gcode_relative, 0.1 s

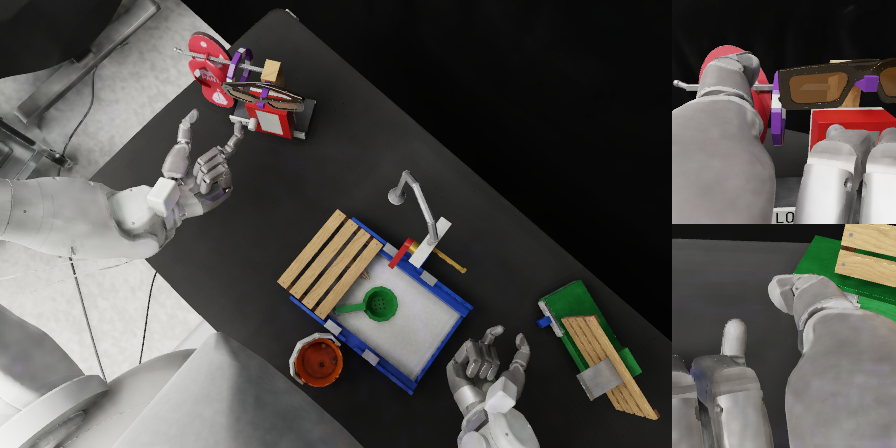R 467 -198 98, 98 17 -6, 16 -67 72, 29, tips -43 -80 196, -38 -115 195, -19 -80 96, 0 -82 92, 20 -87 81. L 378 413 196, 84 31 44, 54 -56 -63, 69, tips -52 63 200, -51 142 200, -17 78 100, 1 80 93, 21 83 84. Camera 261 25 998, 15 14 -98, 68 -73 0

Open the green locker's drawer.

T1 G91 G1 X1.7 Y-1.7 Z-2.0 A2.2 B0.8 C-1.1 S32.1
T2 G91 G1 X0.0 Y0.0 Z0.0 A0.0 B0.0 C0.0 S70.6
